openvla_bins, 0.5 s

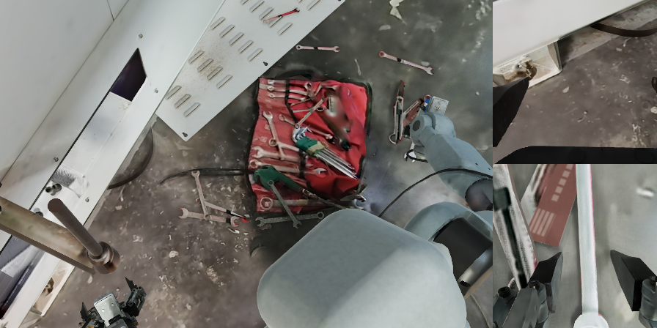R 480 -77 1729, 15 0 99, 93 34 -14, 44. L -310 276 1340, -44 -41 80, 85 -49 21, 101. Camera 1587, 0 -38 -93

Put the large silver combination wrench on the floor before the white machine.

128 128 128 128 128 128 0 128 128 128 128 128 128 255
